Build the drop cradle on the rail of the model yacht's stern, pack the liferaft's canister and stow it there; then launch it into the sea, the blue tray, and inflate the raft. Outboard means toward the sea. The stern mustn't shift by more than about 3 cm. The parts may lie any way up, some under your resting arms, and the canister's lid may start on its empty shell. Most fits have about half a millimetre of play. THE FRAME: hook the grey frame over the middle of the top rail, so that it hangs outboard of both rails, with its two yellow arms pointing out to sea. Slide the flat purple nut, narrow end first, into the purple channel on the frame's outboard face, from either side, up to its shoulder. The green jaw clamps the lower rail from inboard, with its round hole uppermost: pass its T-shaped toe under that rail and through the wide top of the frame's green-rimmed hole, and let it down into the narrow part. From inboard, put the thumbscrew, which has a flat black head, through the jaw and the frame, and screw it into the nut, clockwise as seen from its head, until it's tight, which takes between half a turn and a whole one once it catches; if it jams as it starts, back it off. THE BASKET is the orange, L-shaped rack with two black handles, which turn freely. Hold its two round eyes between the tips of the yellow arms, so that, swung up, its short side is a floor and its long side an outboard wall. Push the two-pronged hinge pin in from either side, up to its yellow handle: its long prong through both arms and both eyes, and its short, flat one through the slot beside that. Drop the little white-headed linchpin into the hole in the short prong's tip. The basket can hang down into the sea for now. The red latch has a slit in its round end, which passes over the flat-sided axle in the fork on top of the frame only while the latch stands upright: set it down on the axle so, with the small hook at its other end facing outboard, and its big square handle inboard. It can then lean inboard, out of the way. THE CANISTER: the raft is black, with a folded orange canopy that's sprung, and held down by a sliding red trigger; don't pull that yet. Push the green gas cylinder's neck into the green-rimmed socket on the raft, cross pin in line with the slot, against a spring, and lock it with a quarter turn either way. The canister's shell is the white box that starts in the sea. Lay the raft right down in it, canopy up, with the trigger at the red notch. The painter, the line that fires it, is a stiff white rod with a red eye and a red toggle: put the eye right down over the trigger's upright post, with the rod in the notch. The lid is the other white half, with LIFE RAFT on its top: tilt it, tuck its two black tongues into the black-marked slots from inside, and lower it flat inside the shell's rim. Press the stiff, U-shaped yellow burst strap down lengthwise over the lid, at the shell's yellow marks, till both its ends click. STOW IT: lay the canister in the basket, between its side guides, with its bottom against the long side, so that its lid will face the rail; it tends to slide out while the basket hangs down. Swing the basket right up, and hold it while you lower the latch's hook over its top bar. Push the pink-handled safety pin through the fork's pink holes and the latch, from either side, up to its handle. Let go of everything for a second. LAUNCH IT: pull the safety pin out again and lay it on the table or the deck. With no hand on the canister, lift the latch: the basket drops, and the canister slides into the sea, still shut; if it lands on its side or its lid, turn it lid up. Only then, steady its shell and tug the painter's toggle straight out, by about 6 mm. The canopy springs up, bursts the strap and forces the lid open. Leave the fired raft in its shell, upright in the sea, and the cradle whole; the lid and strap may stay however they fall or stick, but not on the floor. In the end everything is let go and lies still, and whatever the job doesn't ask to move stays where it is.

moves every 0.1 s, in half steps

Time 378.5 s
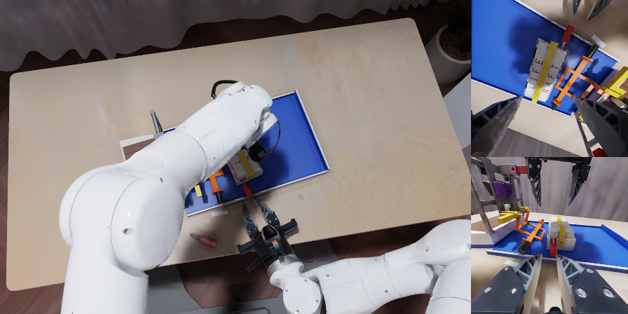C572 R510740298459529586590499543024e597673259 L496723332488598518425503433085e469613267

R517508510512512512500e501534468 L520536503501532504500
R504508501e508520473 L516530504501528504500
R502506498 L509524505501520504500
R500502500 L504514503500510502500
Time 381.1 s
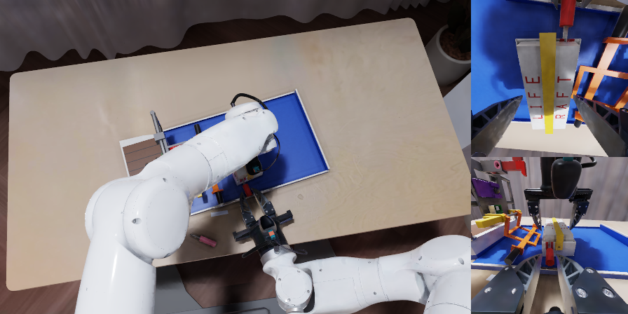C572 R507742305461525589592502540024e595680254 L500741335489597523408499460085e469631270

R499502504 L499514504
L499512504
L499508504
L499506504
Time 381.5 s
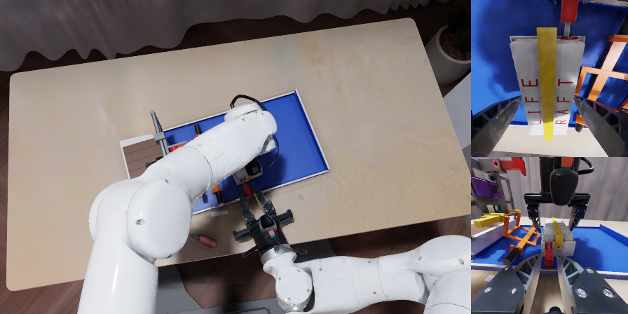C572 R508743306461525589592502540024e595680254 L499743336489597523408499460085e469633270

R498500502500500500476 L501504504500500500460e494514501
R500500502500500500476 L502502502500500500460e494512501
R500500502500500500488 L502500500500498500460
R500500500500500500488 L500500500500500500460
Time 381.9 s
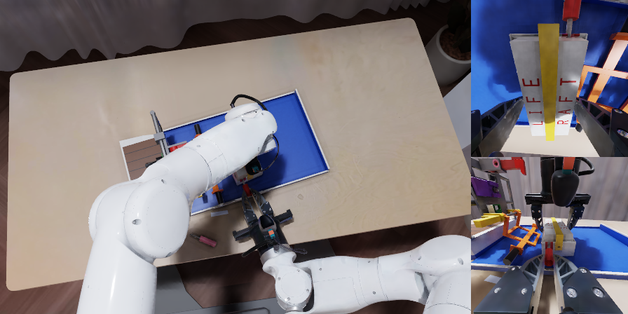C572 R507743306461525589592502540013e595680254 L499744336489597523408499460072e468634270

R500500500500500500488 L502500500500500500460
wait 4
R500500498
R503500494
R503500490
R504500488
R504500486
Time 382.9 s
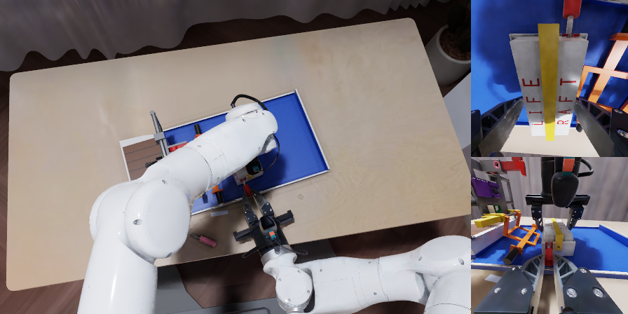C572 R508742305462525589592501539013e595680253 L500744336489597523408499460072e468635270

R506502487
R504502488
R501502490
R501504492
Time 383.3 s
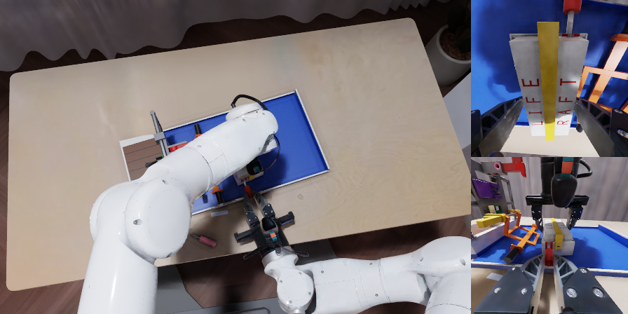C572 R508742304461524589592501539013e596680253 L500744336489597523408499460072e468635270

R501504492
R501502492
R501502494
R499502496
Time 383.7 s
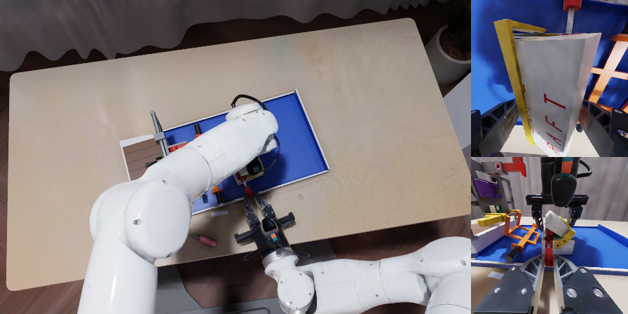C572 R509742304461525589592501539013e596680253 L500744336489597523408499460072e468635270

hold
hold
hold
R498502498500500500514 L498500500500500500515
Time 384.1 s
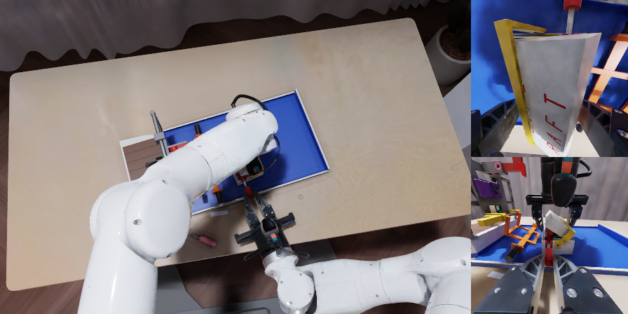C572 R509742304461525589592501539014e596680253 L500744336489597523408499460072e468635270

R498502498500500500514 L498500500500500500515
R500500498500500500511 L498500500500500500513
R501496506
R501496506
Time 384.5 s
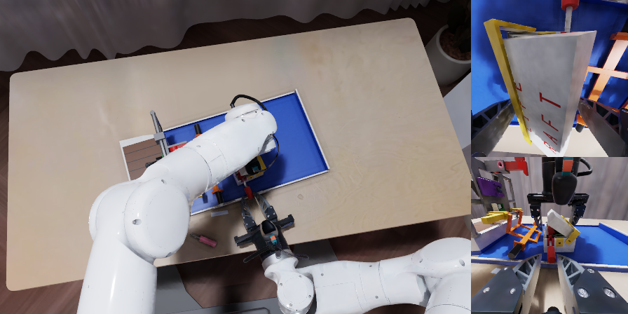C572 R508743303461525589592502540026e596680253 L499744336489597523408499460085e468634270

R501496506
R501496504
R508494487 L503478496
R514492472 L505458491
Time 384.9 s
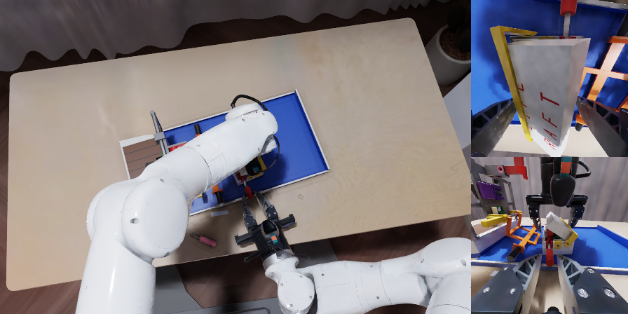C572 R509741302462524589592501539026e597680252 L500741335489597523408499460085e468632270

R516494460 L505446491
R516494458 L508448487
R516494462 L506452489
R513498466e523504469 L505460491e480476499
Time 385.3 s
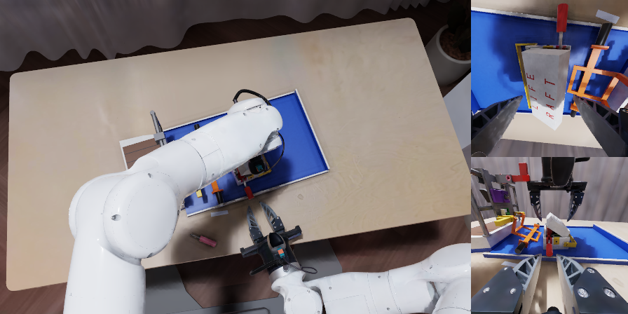C572 R512740295461524589592501540026e600679250 L501732333489597523408499460085e465624270

R510498473e521506469 L503468492e482484499
R509500483 L505482495
R503500492 L503484496
L501484496
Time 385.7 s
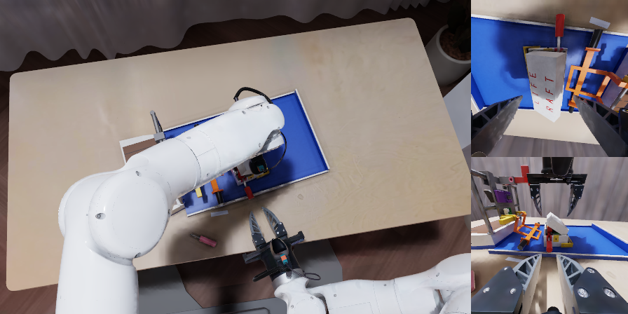C572 R513739292461525589592501540026e602680246 L502728332489597523408499460085e463621269

L502482498
L502482498
Re506504487 L501482496
Re506504485 L501484496
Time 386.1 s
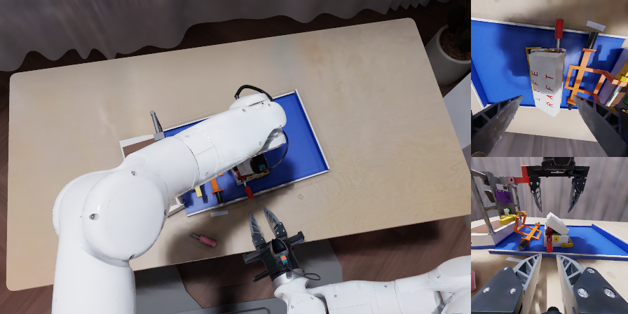C572 R513739292461525589592501539026e602680245 L502724331489597523408499460085e462619269

L500488498
L500492500
L500496500
hold
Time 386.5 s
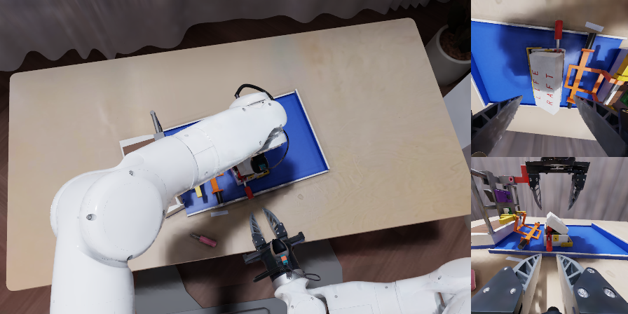C572 R513740292462525589592501539026e603680245 L502723331489597523408499460085e462618269

hold
hold
hold
hold
L510486503
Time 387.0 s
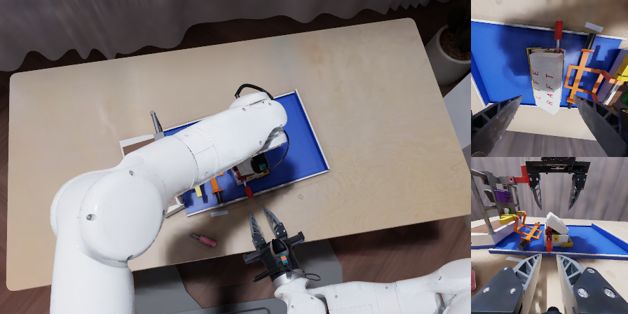C572 R513740292461525589592502539026e603680244 L502723331489597523408499460085e462618269

L519474507
L527466510
L525466510
L525464512
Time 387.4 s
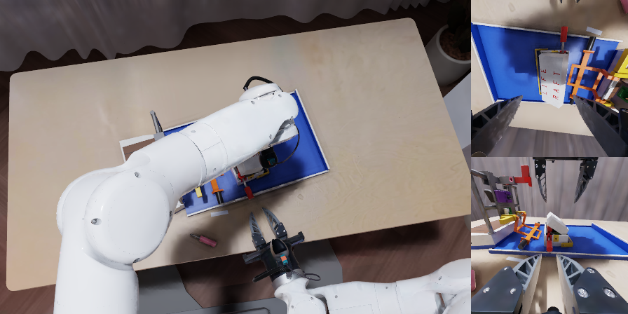C572 R513740292461525589592502539026e603680244 L507717332489597523408499460085e465616268

L525464512
L515478508
L505494505
hold
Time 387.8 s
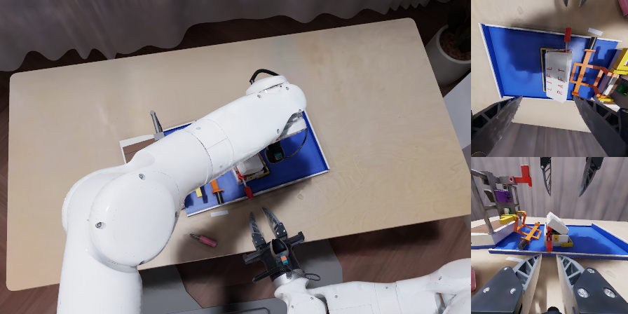C572 R513740292461525589592502539026e603680244 L509713333489597523408499460085e467615268

hold
hold
hold
hold
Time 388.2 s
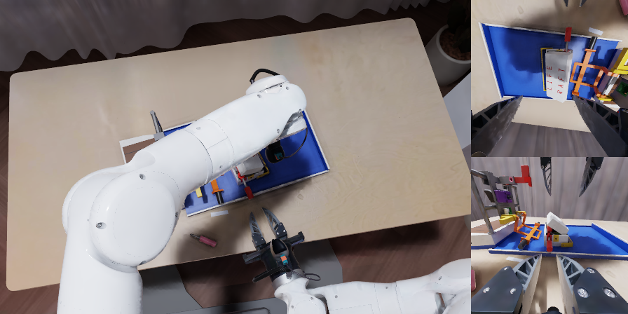C572 R513740292461525589592502539026e603680244 L509713333489597523408499460085e467615268

hold
hold
hold
hold
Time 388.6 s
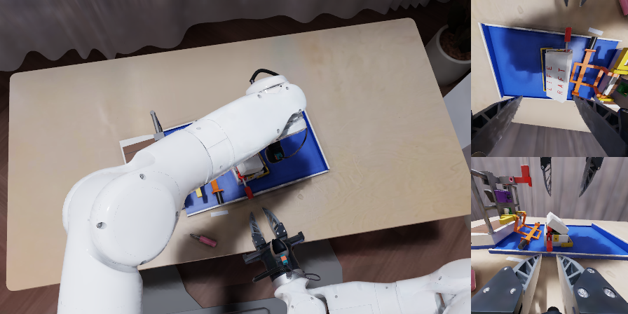C572 R513740292461525589592502539026e603680244 L509713333489597523408499460085e467616268

hold
hold
hold
hold
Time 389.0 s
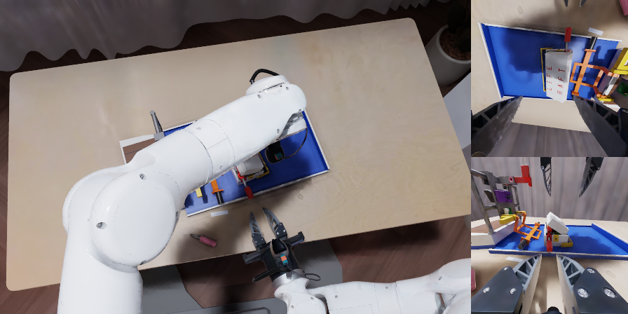C572 R513740292461525589592502539026e603680244 L509713333489597523408499460085e467616268

done
